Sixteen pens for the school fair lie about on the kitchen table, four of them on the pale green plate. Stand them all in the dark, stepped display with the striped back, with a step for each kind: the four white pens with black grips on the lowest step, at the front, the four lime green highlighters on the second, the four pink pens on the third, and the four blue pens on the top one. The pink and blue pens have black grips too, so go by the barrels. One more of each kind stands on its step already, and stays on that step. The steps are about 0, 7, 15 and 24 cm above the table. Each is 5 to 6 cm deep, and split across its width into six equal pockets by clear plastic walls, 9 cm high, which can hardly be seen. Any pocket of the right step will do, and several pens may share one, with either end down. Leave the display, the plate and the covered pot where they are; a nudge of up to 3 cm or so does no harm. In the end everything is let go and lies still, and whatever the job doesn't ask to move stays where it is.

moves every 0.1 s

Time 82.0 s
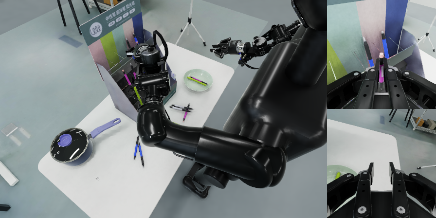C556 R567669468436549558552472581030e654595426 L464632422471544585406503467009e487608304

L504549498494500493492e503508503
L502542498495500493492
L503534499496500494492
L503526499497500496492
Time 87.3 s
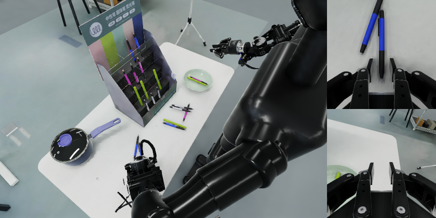C556 R567669468436549558552472581030e654595426 L467717315490592538404500472031e489609251

L500506499
L500503500500500500469
L501501500500500500469
L500500500500500500482
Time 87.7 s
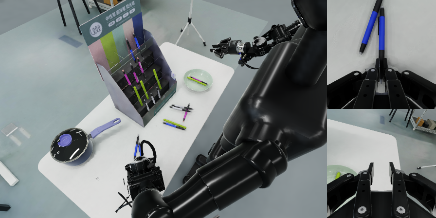C556 R567669468436549558552472581030e654595426 L467718315489592538404500472008e489610252

L500500500500500500493
L500500500500500500493
L500500500500500500493
L500496500
L500493500
L499490499
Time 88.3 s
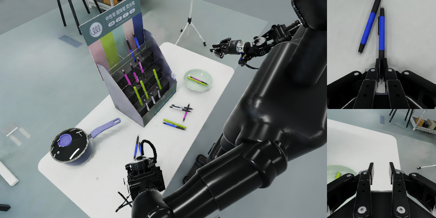C556 R567669468436549558552472581030e654595426 L468716315490592538404501473008e489609251

L498490499
L497489500
L498489500
L498493500
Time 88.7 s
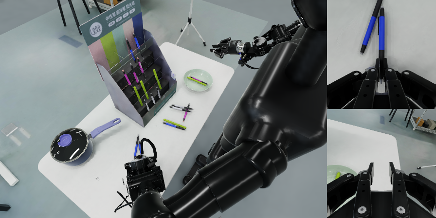C556 R567669468436549558552472581030e654595426 L468713315490592538404501473008e490606250

L498497500
L498499500
L498499500
L498499500
L498499500
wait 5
L498488504499507504493
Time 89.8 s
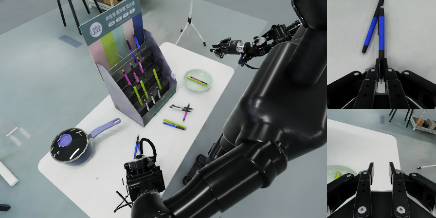C556 R567669468436549558552472581030e654595426 L467712315489592537403499474008e490605250

L496477508498513507493
L489461521497521513493
L483450529496526518493
L480444541497528520493
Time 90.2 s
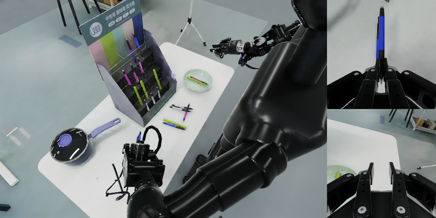C556 R567669468436549558552472581030e654595426 L462696323483592536402479506008e488598252

L480445544496527520493
L482447549496526520493
L483449551496526520493
L485450553496525520493
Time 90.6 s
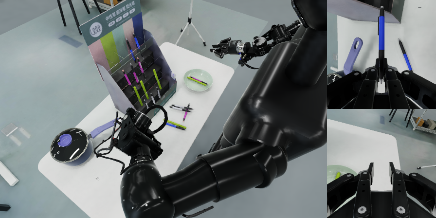C556 R567669468436549558552472581030e654595426 L455675341471588538422455543008e485589261

L485450553495524521493
L488450554495524522493e499468541
L489449555495524522493e503465542
L490446555494523523493
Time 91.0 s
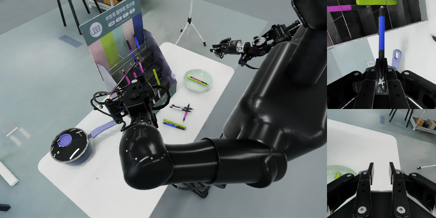C556 R567669468436549558552472581030e654595426 L449655362458580543457441568008e485578276

L492447554494522523493
L495449552493522523493
L496449551493522524493e520470539
L498449552493522525493e524470539
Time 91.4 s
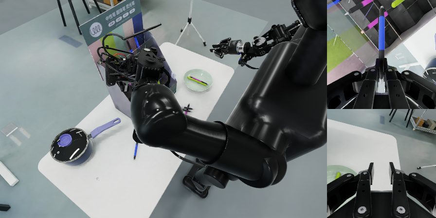C556 R567669468436549558552472581030e654595426 L446635382448569551501441581008e491568291

L499446553493522526493
L502448552492522527493
L502451550492521527493
L502457549492520527493
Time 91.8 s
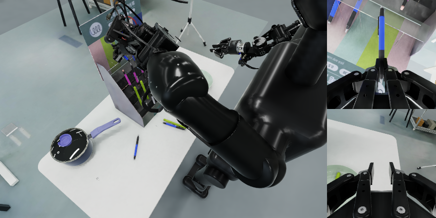C556 R567669468436549558552472581030e654595426 L445613403441553561547460579008e500562304

L502463547492520527493e523497533
L502479538491518524493e517502527
L502489530491516522493
L501502520492512515493
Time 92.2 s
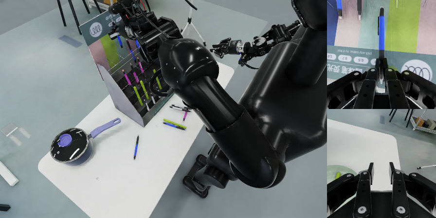C556 R567669468436549558552472581030e654595426 L445604417442540571574489567008e505563314

L500510513493508511493
L501522506496504505493
L503532501
L504544498495501495493
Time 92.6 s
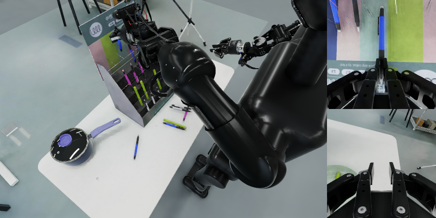C556 R567669468436549558552472581030e654595426 L445613419443540572578496563008e505567317

L505551498493501492493e488522504
L504545498494500493493e488522503
L502540497495500493493
L500528498497500496493
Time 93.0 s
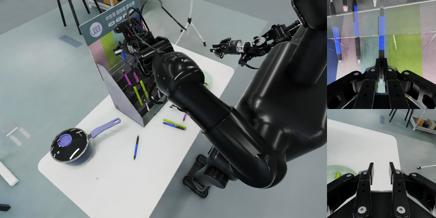C556 R567669468436549558552472581030e654595426 L446628418448550569577494563008e501574318

L502521500498500497493
L503512500
L502506500
L502503501
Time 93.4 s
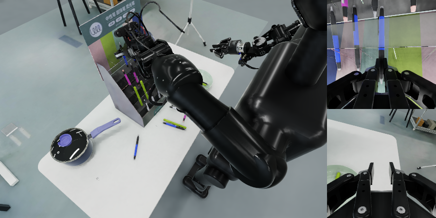C556 R567669468436549558552472581030e654595426 L446632418448552568577493564008e501576319

L502503501
L502503501
L502503500
L502502500
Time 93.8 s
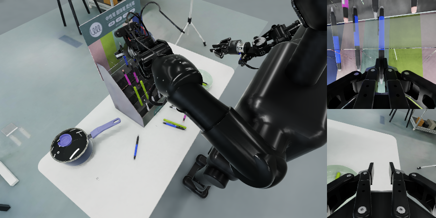C556 R567669468436549558552472581030e654595426 L446633418449552568577493563008e501576319

hold
hold
hold
L500500500500500500516
L500500500500501500516
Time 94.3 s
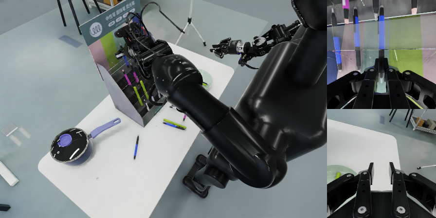C556 R567669468436549558552472581030e654595426 L447633418449552568577493563016e501576319

L500500500500500500512
hold
hold
hold
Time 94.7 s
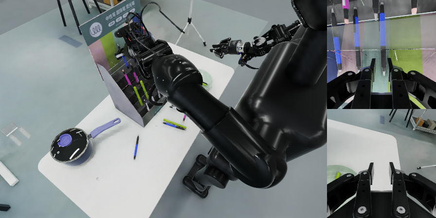C556 R567669468436549558552472581030e654595426 L446633418449552568577493563023e501576319

hold
L505491493
L511483486
L510483473502491491500
L509491463505482482500
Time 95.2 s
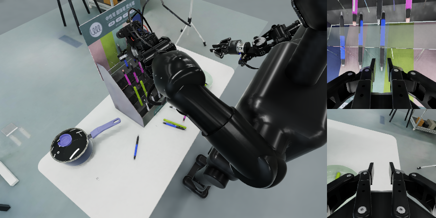C556 R567669468436549558552472581030e654595426 L451630410449557564570484570023e500569312

L504506458505479479509
L500520455505478477509
L498530452504477477506
L498535450504477477500
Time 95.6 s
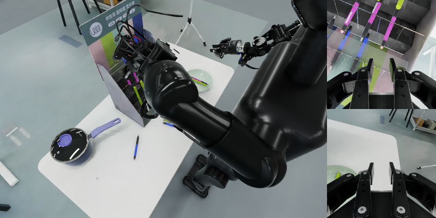C556 R567669468436549558552472581030e654595426 L453638392451570552535461585032e495567302

L498538450504477477500e491501478
L498540450503476477500e492501480
L497539453503477479500
L498542453504476478500
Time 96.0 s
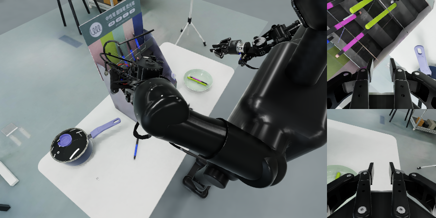C556 R567669468436549558552472581030e654595426 L453655372461582541489452587032e490570293

L499546452504475477500
L499546454504475478500e489517479
L500547454503475478500e491518480
L501547455503476479500
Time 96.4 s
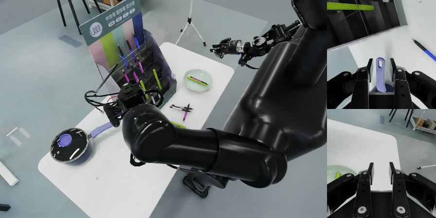C556 R567669468436549558552472581030e654595426 L453674354476591534445458572032e486578284

L502548455504474479500
L503549454503474479500
L504549455503474480500
L505549456504473480500
